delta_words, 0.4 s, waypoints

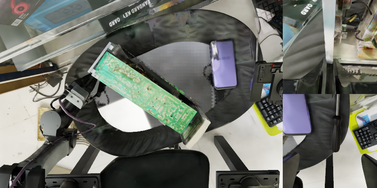R 297 646 -84, -1 94 33, 100 -1 7, 86. L -177 757 -69, 58 14 80, 81 -1 -59, 10. Camera 784, -6 98 -18, 100 6 0

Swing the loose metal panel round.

R away 1 tipaway 0 open 1 L right 14 up 25 away 14 tipaway 6 cw 2 tipright 1 close 10
